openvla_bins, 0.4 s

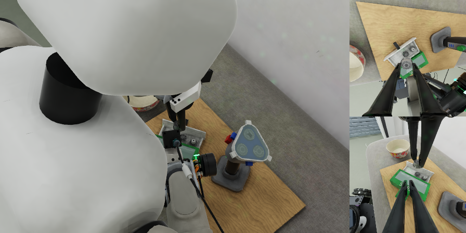R -9 70 852, -14 -46 88, 99 -14 9, 0. L 6 12 881, 17 67 72, 58 53 -62, 23. Camera 819, 0 -56 -83

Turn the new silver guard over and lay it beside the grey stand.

129 130 125 142 126 123 76 133 135 119 93 154 123 0
